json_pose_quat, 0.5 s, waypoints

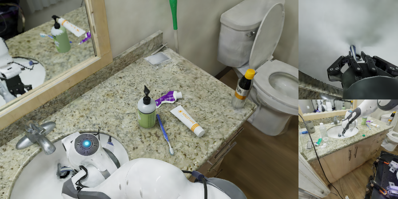R 358 733 -114, 11 35 -93, -98 -12 -16, 44. Camera 8 336 879, 60 18 -78, 30 -95 1
{"arm": {"position": [0.358, 0.733, -0.114], "rotation": [0.173, -0.743, 0.642, 0.075], "gripper": 0.044}}

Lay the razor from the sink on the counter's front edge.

{"arm": {"position": [0.366, 0.752, -0.147], "rotation": [0.178, -0.733, 0.653, 0.070]}}
